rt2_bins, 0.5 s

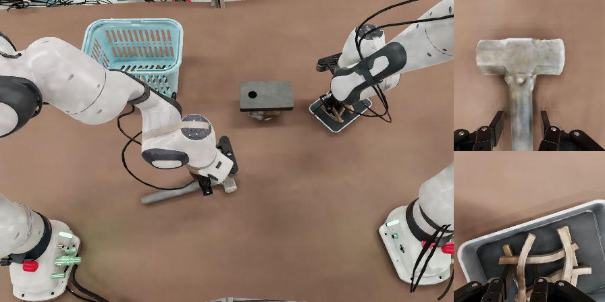R 426 -377 31, 0 0 -100, 32 -95 0, 28. L 168 73 20, 0 1 -100, -97 -23 0, 50. Camera -245 9 1071, 45 -1 -89, -4 -100 -1

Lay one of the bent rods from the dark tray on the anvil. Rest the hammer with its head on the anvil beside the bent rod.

0 128 128 128 128 127 128 255 128 127 128 128 128 128 227
